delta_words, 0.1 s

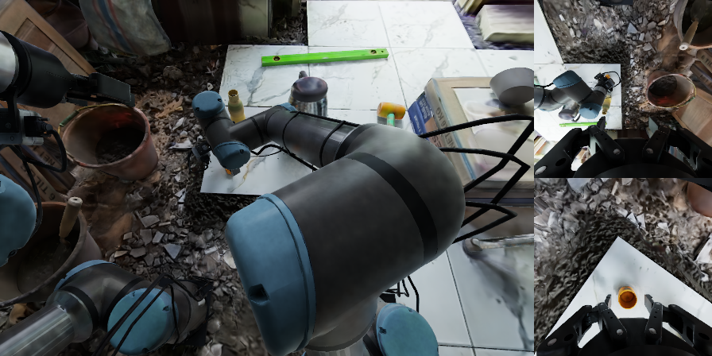R -153 724 392, 0 100 0, -54 0 84, 70. L -299 313 309, 6 86 51, -100 3 6, 88. Camera 752, -2 90 43, 100 3 0

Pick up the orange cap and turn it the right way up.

R down 10 tipaway 0 close 9
